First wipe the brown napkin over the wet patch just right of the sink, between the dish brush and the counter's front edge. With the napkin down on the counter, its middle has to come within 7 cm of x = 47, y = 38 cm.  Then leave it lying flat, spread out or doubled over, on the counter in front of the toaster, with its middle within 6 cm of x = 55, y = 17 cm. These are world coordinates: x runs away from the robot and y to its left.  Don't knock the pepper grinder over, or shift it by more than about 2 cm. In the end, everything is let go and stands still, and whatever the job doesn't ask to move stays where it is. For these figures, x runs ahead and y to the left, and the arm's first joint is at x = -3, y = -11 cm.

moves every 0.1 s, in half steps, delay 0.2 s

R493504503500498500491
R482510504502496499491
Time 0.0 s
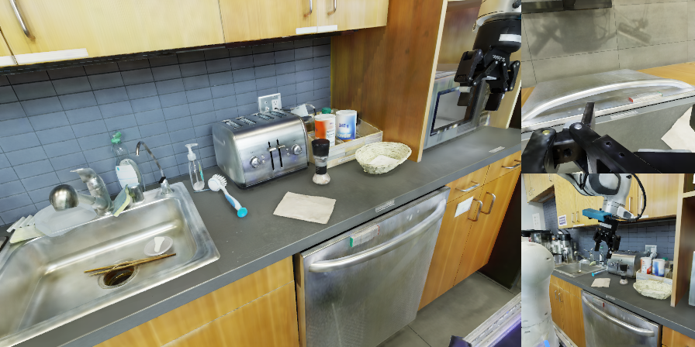C525 R606546387478596480409473469087e649468285

R457522512504490499494
R432534519506484498500
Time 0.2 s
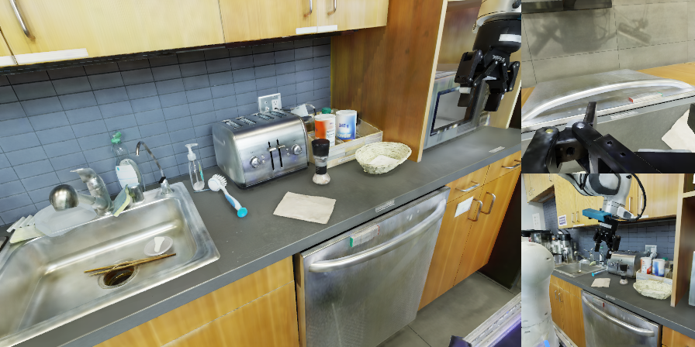C525 R606546387479596480409473469081e649468285

R396554531509476496500
R373570537509470496500
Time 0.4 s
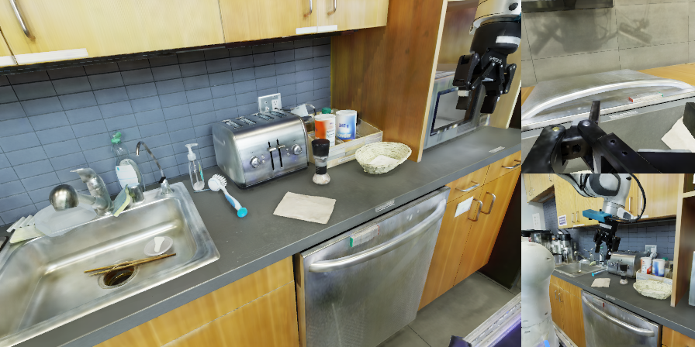C525 R604547388479596480409474468077e649467286

R354584543511466496500
R346590545511464494500
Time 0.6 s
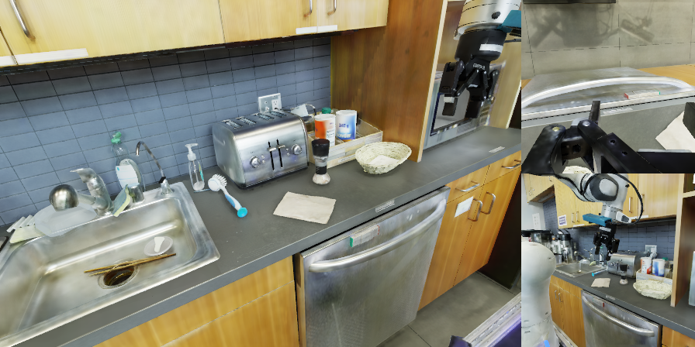C525 R597551390481597482411476462077e648465290

R342594547511462494500
R341594549509462495500
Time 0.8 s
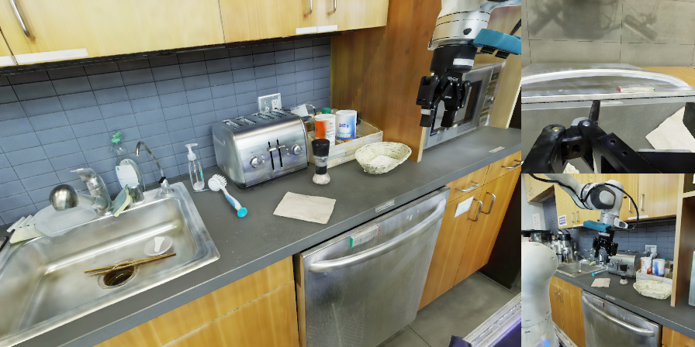C525 R587556392484597484414478454077e646462297

R339592555509462496500
R337592560509462496500
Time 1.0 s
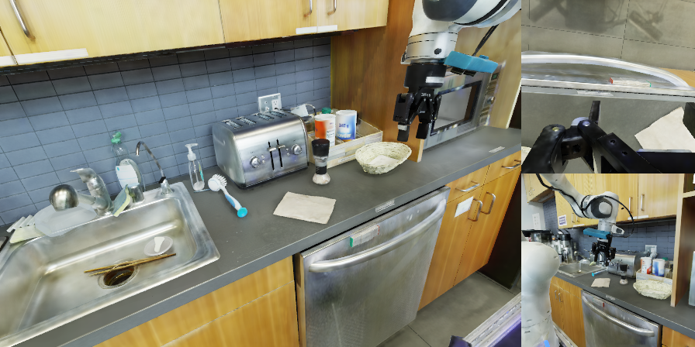C525 R576564395488598486418482445077e641459306

R337594560509462495500
R335598560509462495500
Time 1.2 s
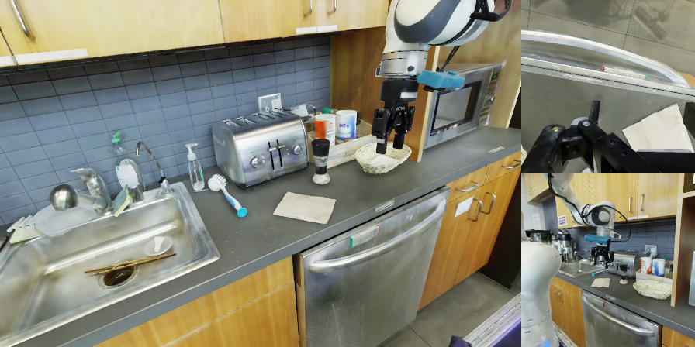C525 R565570398490599488424485437077e634458315

R337602560511462494500
R340606563512460493500
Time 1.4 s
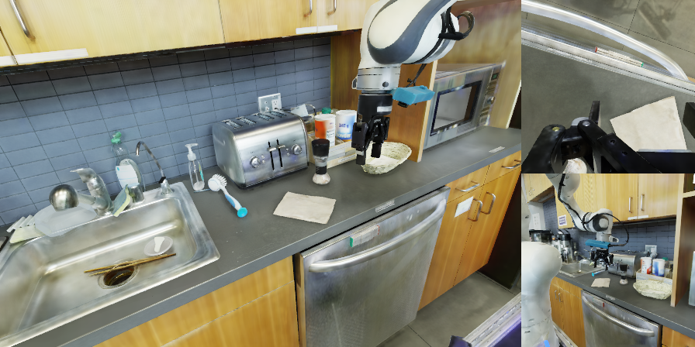C525 R554577401493599490430487430077e625457324

R347608560512462493500
R354608560512462493500
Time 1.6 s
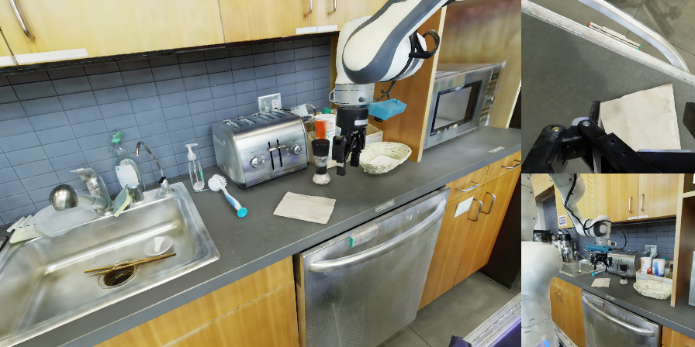C525 R542584404495600492436490424077e616459333

R374598552511468494500
R392588547509472496500
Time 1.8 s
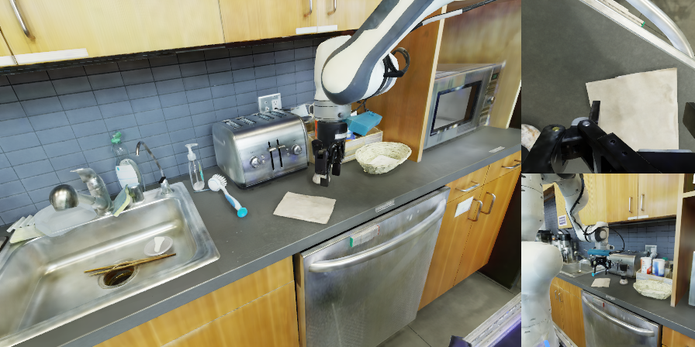C525 R532592407497600495443494418077e607463341

R421564539507478497500
R441544531506484500500
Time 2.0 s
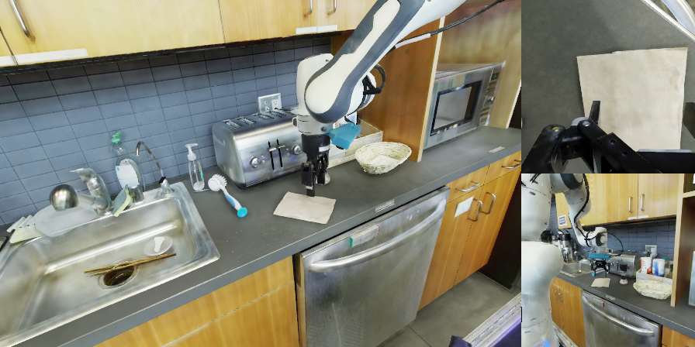C525 R523600410499600497450497414077e599468347

R464520522506490500500
R477506517504492500500
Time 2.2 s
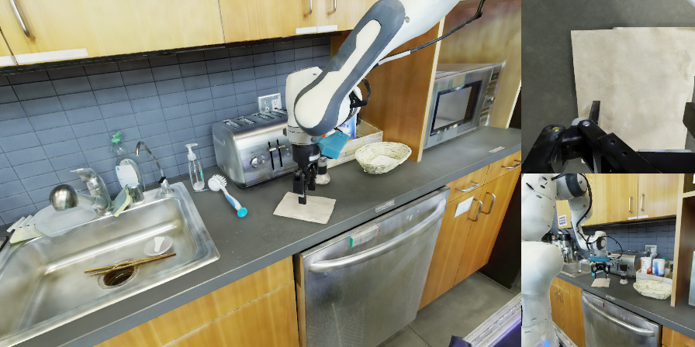C525 R518605412500600498454498411077e594472351

R485496512504494500500
R488494509504496500500
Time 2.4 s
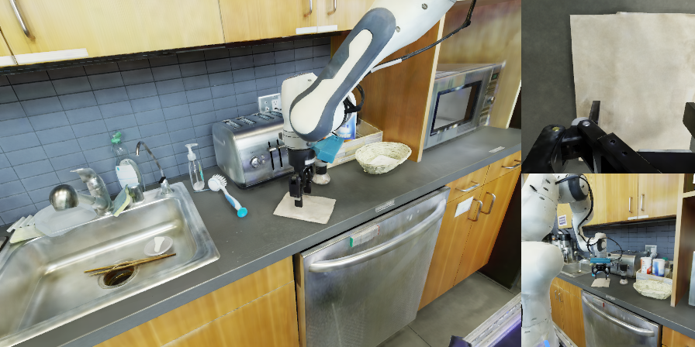C525 R516607413500600498455498410077e592474353

R492496507
R491498505
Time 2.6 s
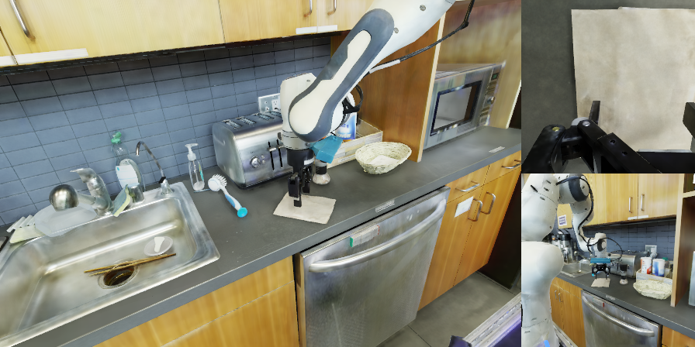C525 R515607414500600499456499410077e591474353

R493498505
R495500504
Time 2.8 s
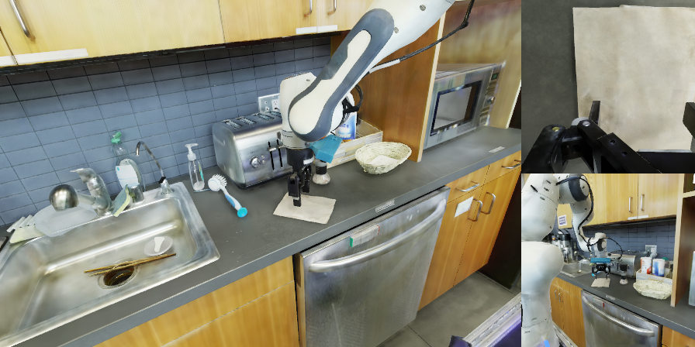C525 R515607414500600499457499410077e591474353

R497500503
hold
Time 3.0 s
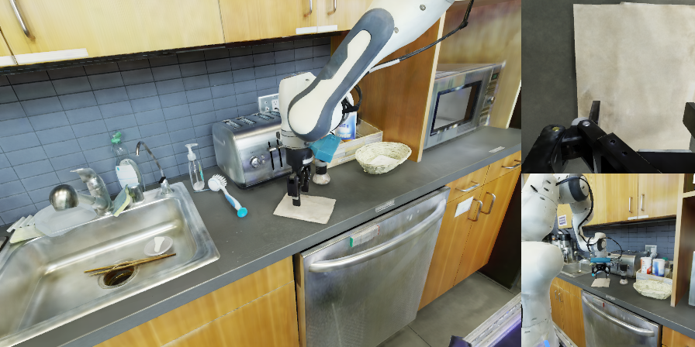C525 R514607414500600500457500410077e591474353

hold
hold
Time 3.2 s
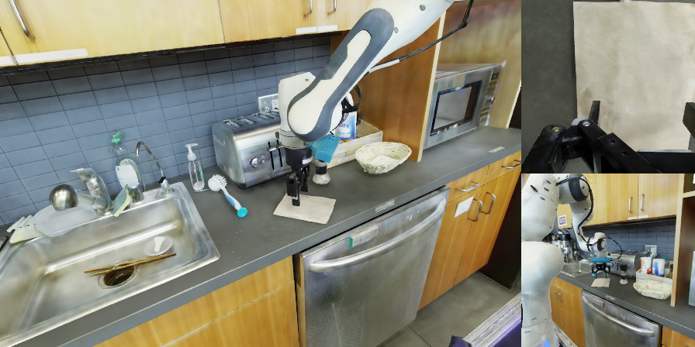C525 R514607414500600500458500409077e591474353

hold
hold
hold
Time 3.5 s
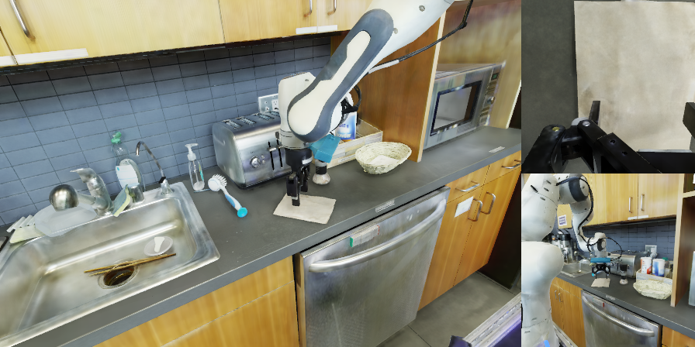C525 R514607414500600500458500409077e591475353

hold
R503500497
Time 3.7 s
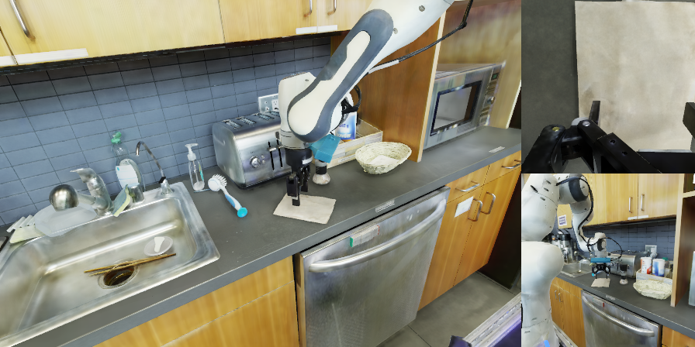C525 R514607414500600500458500409077e591475353

R505500496
R512500493
R517500489
R521500488
R522500485
R520498486
R517496487
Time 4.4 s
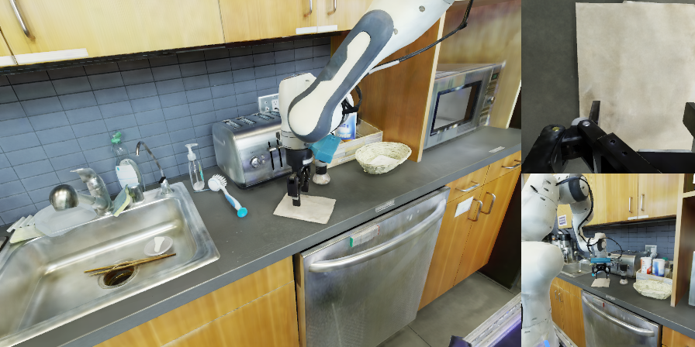C525 R515607414500600500457500410077e591475353

R515494488
R515492488
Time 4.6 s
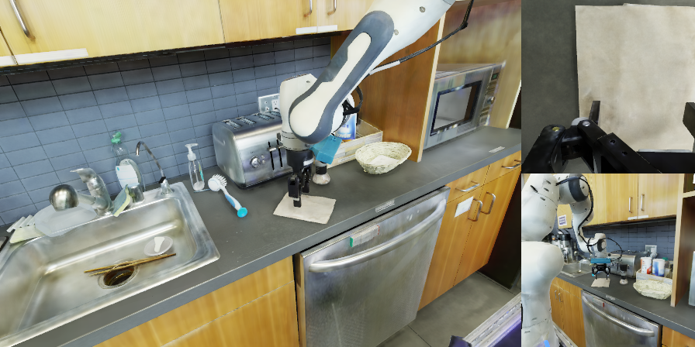C525 R515608414500600500457500410077e591475353

R513492489
R512492491
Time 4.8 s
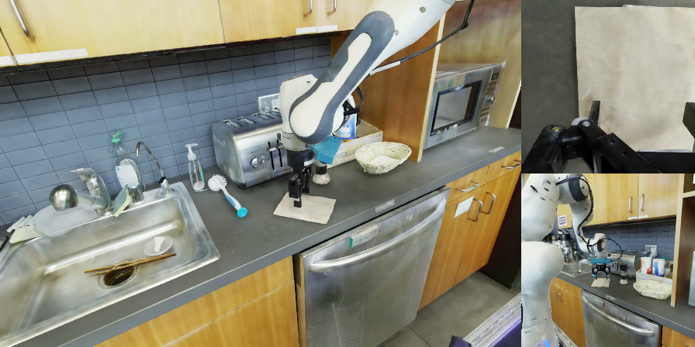C525 R516608414500600500457500410077e591474353

R507492495
R504496499
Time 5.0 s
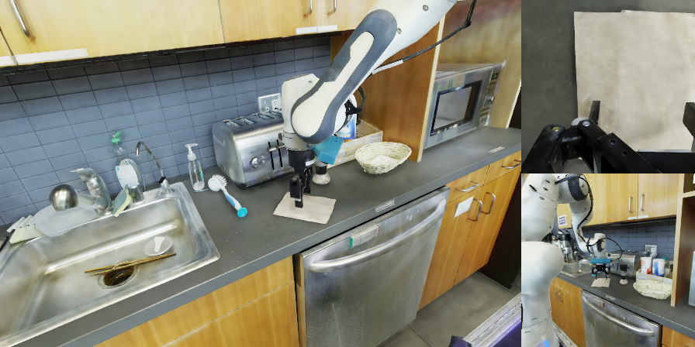C525 R516608413500600500457500410077e592474352

hold
hold
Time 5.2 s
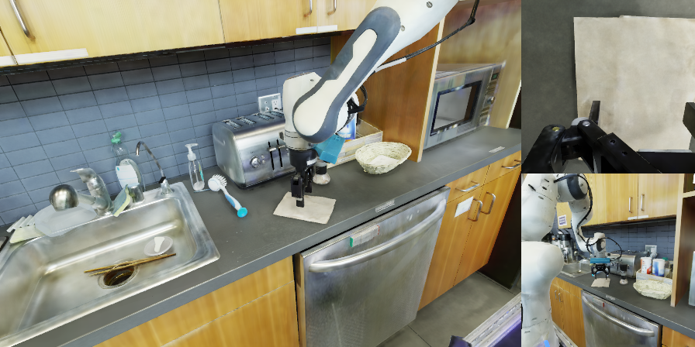C525 R517607413500600500457500410077e592473352

R499504503
R499504503
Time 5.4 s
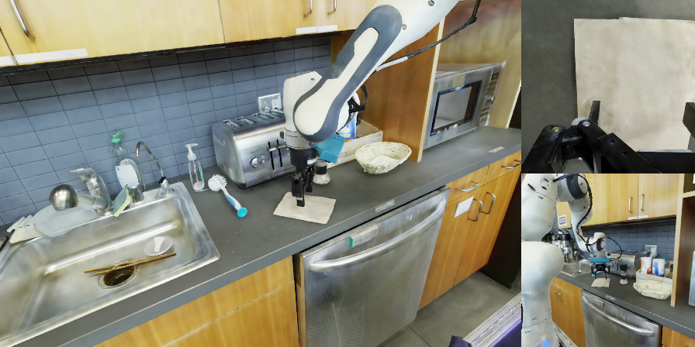C525 R517607413500600500457500410077e593473351

R499504503
R499504503
R497504503
R496504501
R496504501
R496504501
R499508503
R500514504
R501522508
R504526509
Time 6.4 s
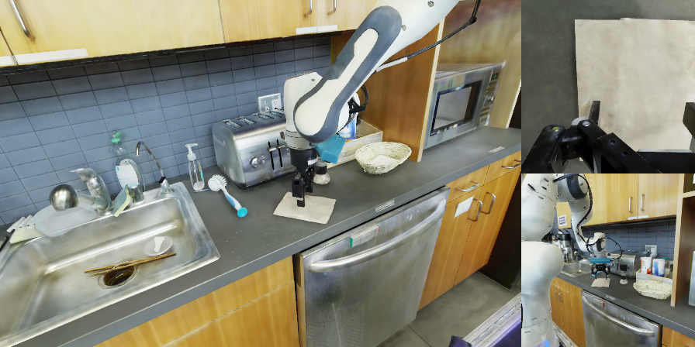C525 R518607413500600500457500410077e592473352

R503530507
R501530508
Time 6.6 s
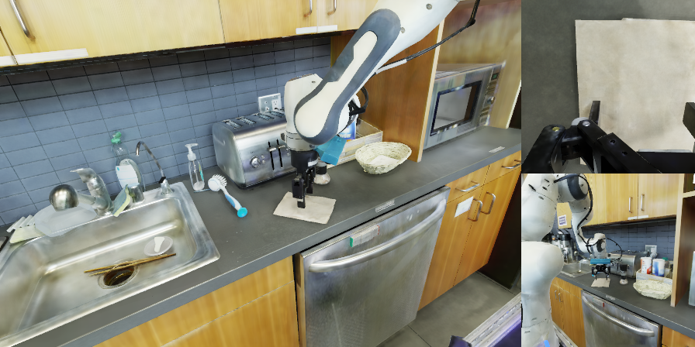C525 R518608413500600500457500410077e592474352

R500526504
R498524505
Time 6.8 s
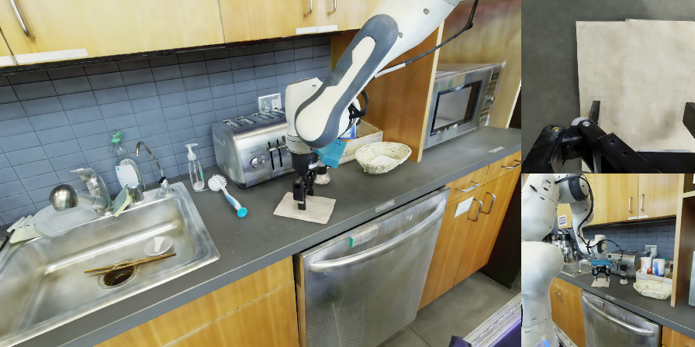C525 R518611414500600500456500410077e591474353

R497520503
R498520505
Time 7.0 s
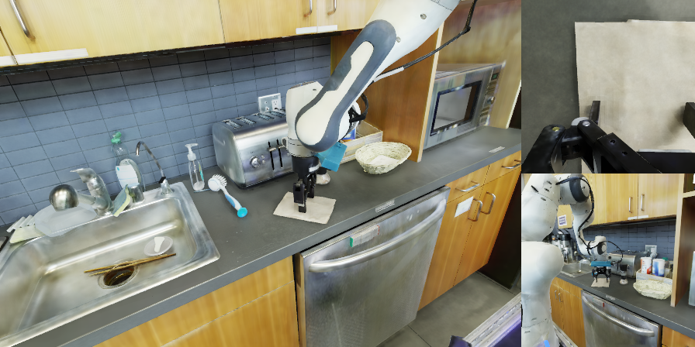C525 R518613414500600500456500410077e591475354

R495516498
R493516492
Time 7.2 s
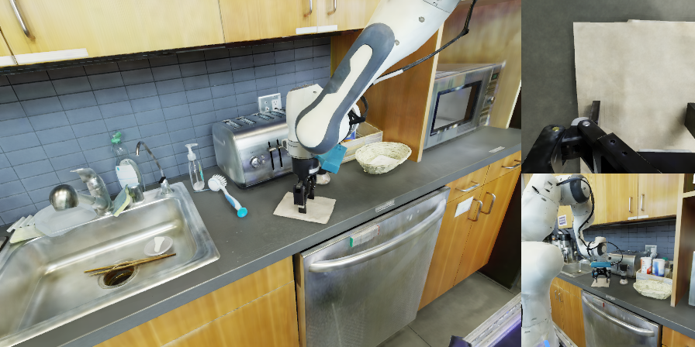C525 R518614414500600500456500410077e590476354

R484516474500504500500
R475516456500510500500
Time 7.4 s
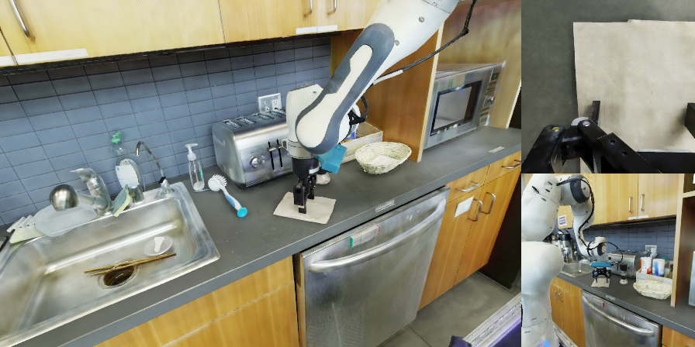C525 R518614414500600500456500410077e590476354

R462516427500530500500
R452516401499546498500
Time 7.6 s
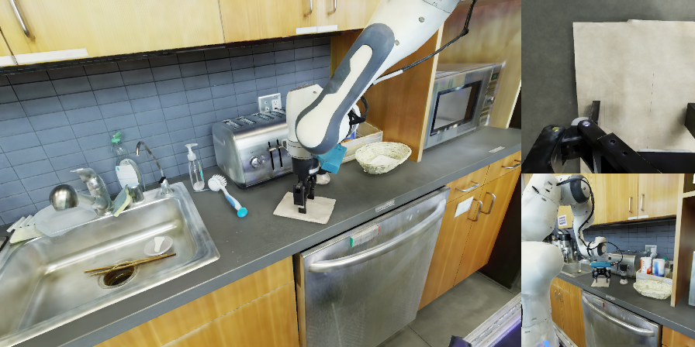C525 R518614413500600500455500411078e590476354

R445522384497562499500
R444526376497572497500
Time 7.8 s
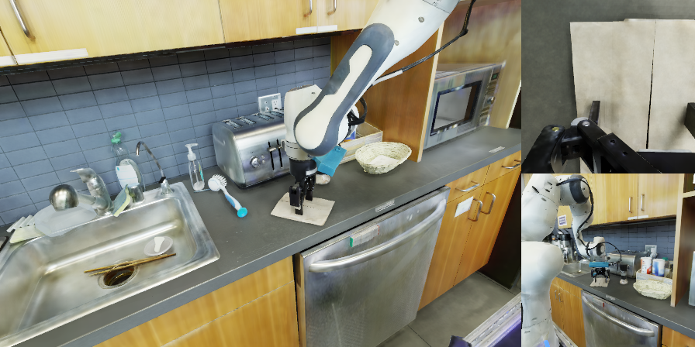C525 R515614411499600501448500414078e589476353

R441532379497574497500
R437536385495574498500
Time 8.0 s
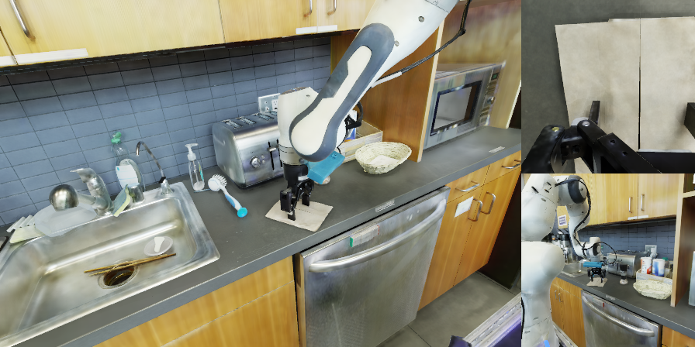C525 R510614404499600501436500424078e587476350

R429536392495558498500
R420536402495542498500
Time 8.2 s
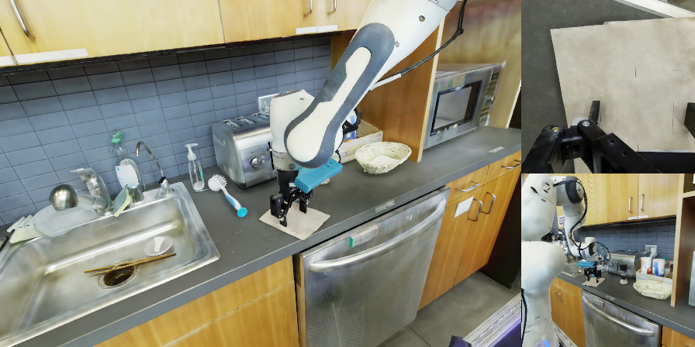C525 R506614397499600502422500437078e585476347

R409536412497524497500
R400536422497514497500
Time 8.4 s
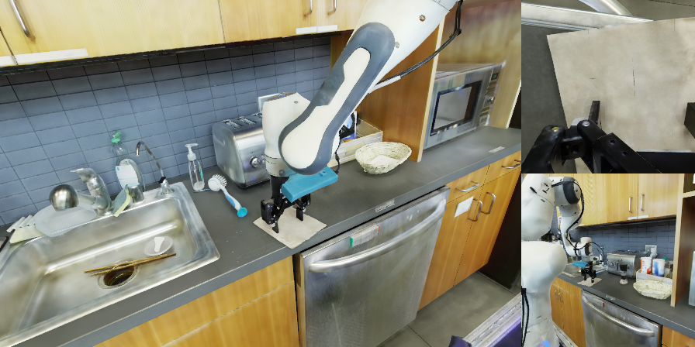C525 R501614390499600502414500449078e583476344

R394536429496508495500
R391536432496506495500
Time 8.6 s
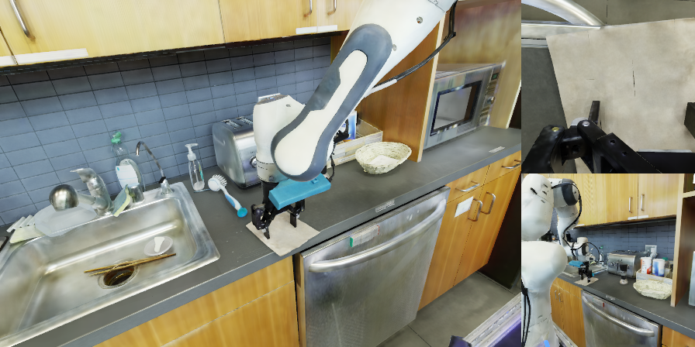C525 R495614385498600502411499454078e580477342

R398536440496504495500
R407536447496502495500
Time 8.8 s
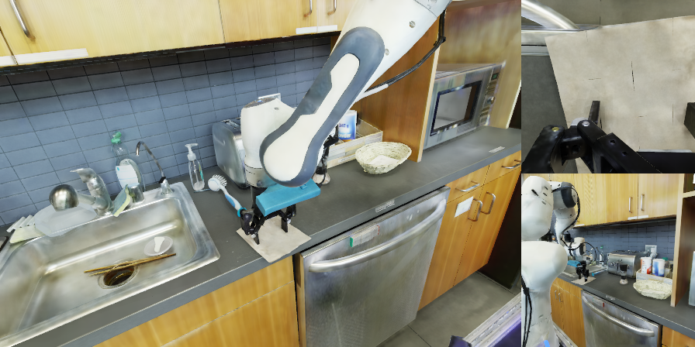C525 R489614381498600502411499455078e577479341

R428536457496502495500
R443536464496502495500
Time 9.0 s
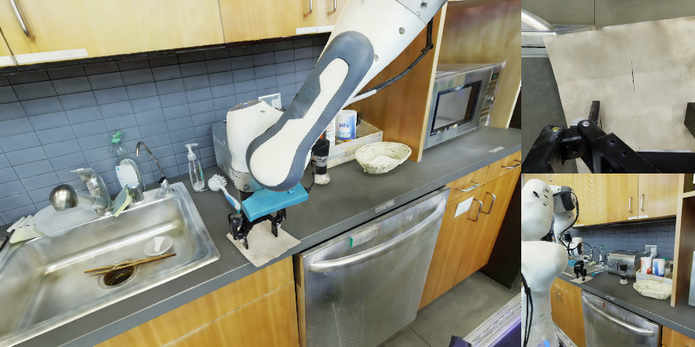C525 R482614378498600502410499456078e574481340

R461530470496502495500
R471524475
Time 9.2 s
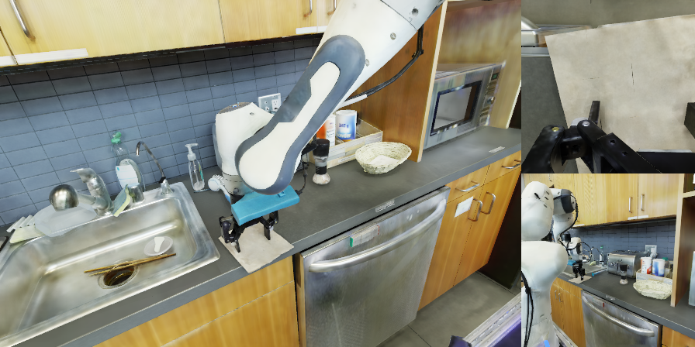C525 R478614376499600502410500456078e572483340

R482506486
R488488496
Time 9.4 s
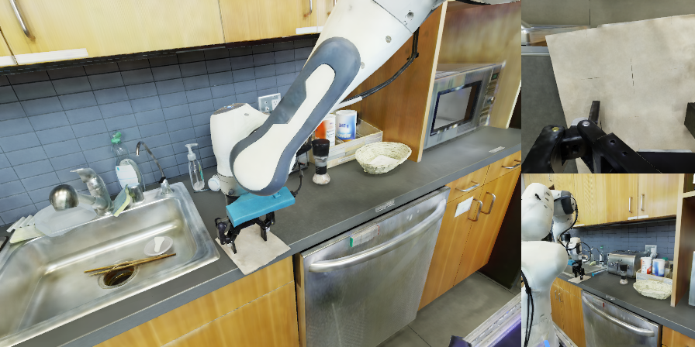C525 R476614375499600502410500456078e571484339

R490488495
R492490495
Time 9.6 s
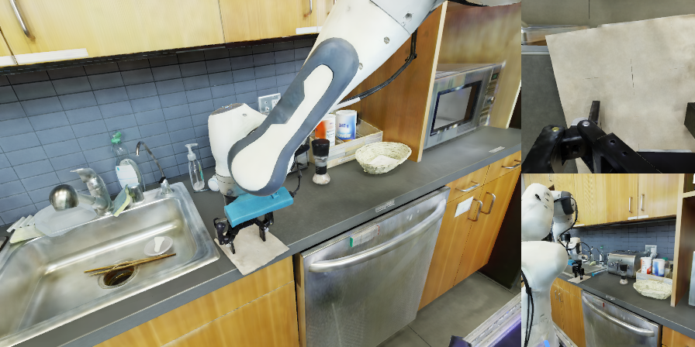C525 R476614375499600502410500456078e571485339

R495492493
R497496493
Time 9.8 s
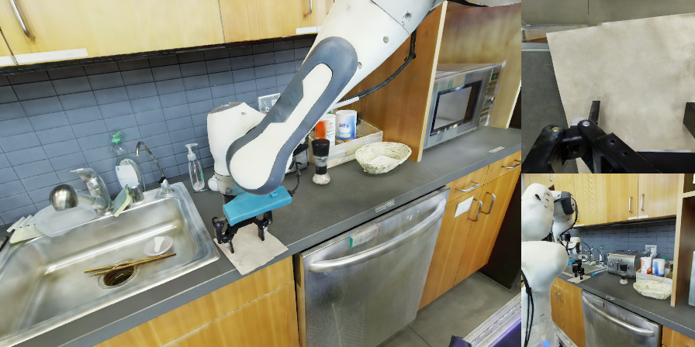C525 R475613376499600502410500456078e570485339

R499496492494500496500
R499498492494500496500
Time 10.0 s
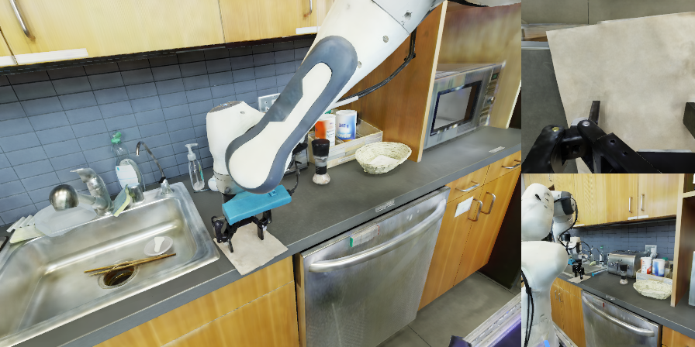C525 R475613376499600502410500456078e570485339

R498498494
R496500495
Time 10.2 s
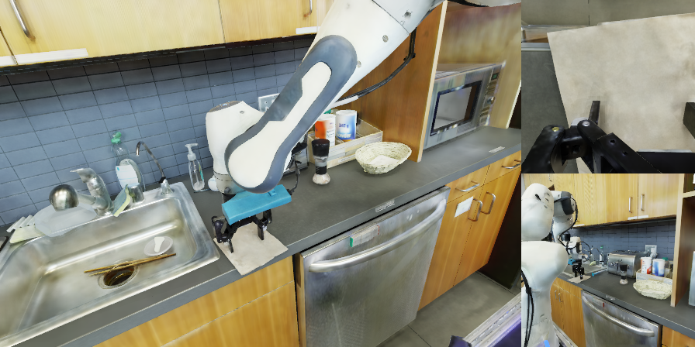C525 R475613375499600501410500456078e570485340

R497500497
hold
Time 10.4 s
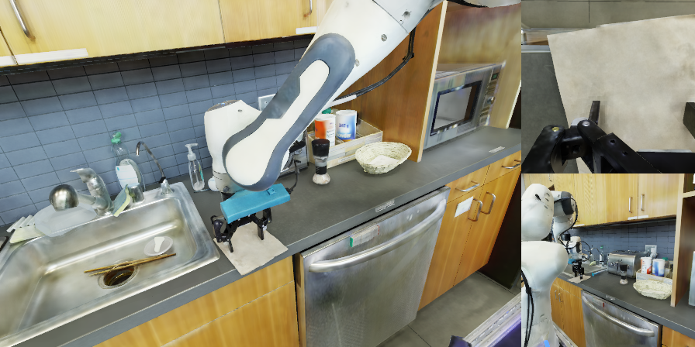C525 R475612375500600500410500457078e570485340

hold
hold
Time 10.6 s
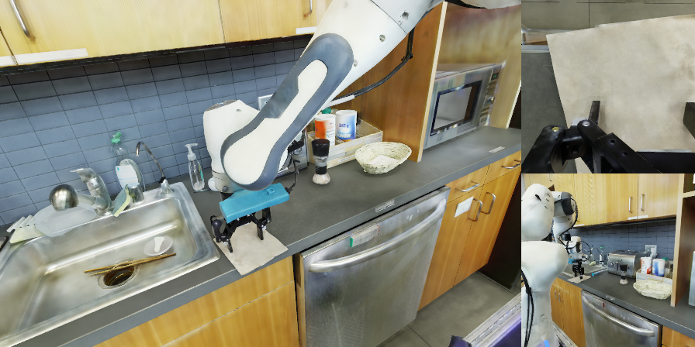C525 R474612375500600500410500457078e570485340

hold
hold
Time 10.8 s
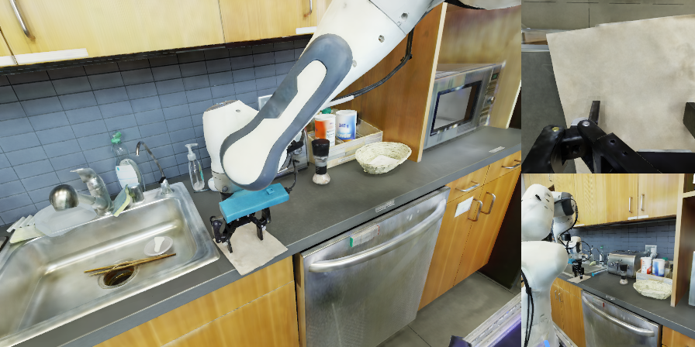C525 R474612375500600499410500456078e570485340

hold
hold
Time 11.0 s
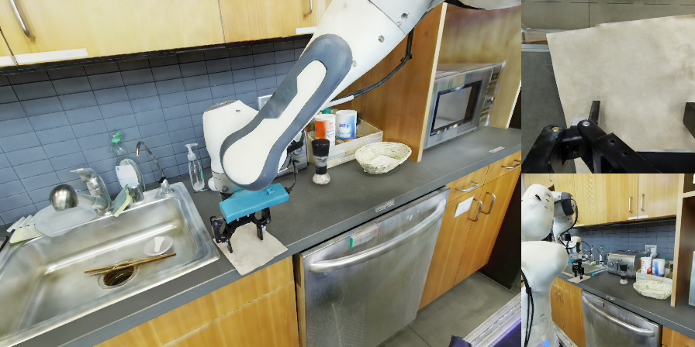C525 R474612375501600499410500456078e570485340

hold
R500508500
R500518500
R507518502
R511516507
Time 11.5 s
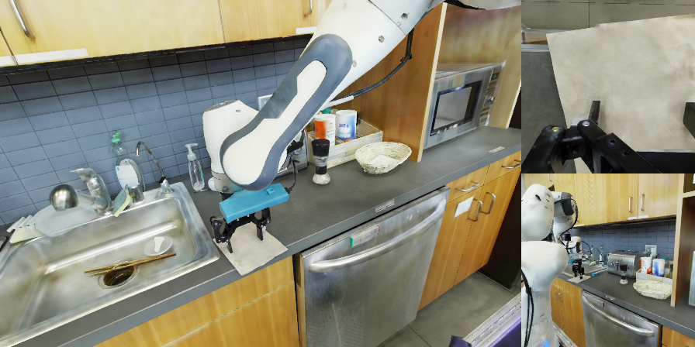C525 R474613375501600499410500456078e570486340

R527510515
R543508524
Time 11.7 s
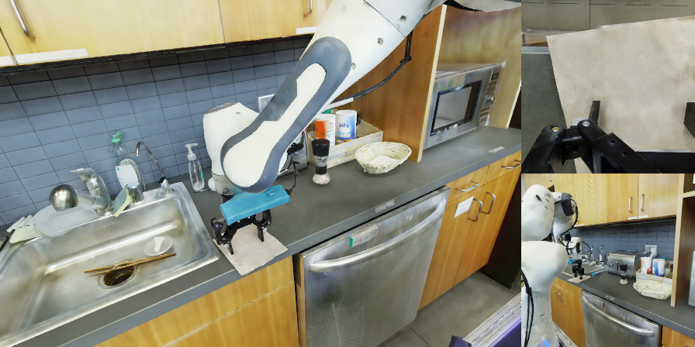C525 R475614375501600499410501456078e570486340

R572508537
R597508547
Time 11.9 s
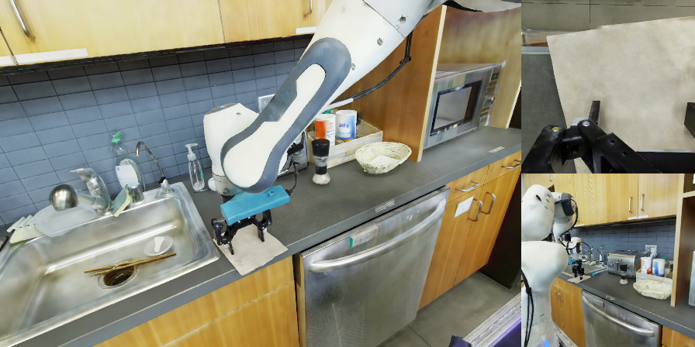C525 R475614375501600499410501456078e570486340

R619508555
R631508557
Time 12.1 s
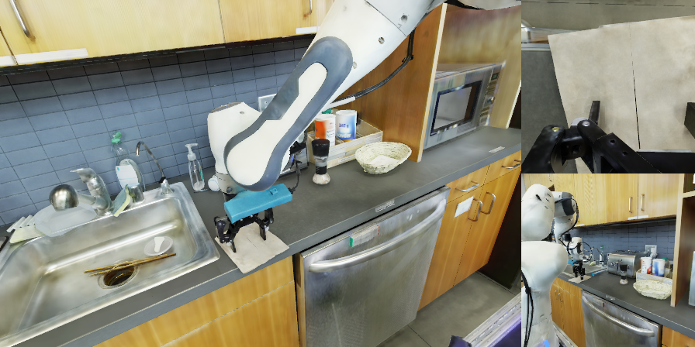C525 R477614377500600499410500456078e571485341

R629508564
R624508568
